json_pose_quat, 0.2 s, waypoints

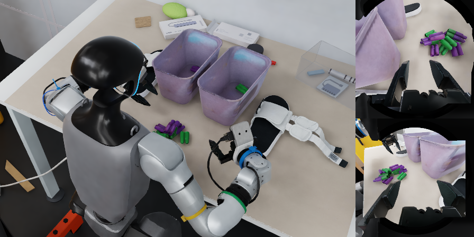R 255 -172 88, 48 83 -28, 86 -50 -1, 82. L 280 105 74, 19 -79 -58, -98 -10 -18, 44. Camera -405 -450 929, 57 37 -74, 55 -83 0
{"right": {"position": [0.255, -0.172, 0.088], "rotation": [0.301, -0.695, -0.397, -0.519], "gripper": 0.082}, "left": {"position": [0.280, 0.105, 0.074], "rotation": [0.243, 0.632, -0.624, 0.391], "gripper": 0.044}}

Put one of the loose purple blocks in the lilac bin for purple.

{"left": {"position": [0.267, 0.077, 0.069], "rotation": [0.222, 0.548, -0.753, 0.288], "gripper": 0.043}}
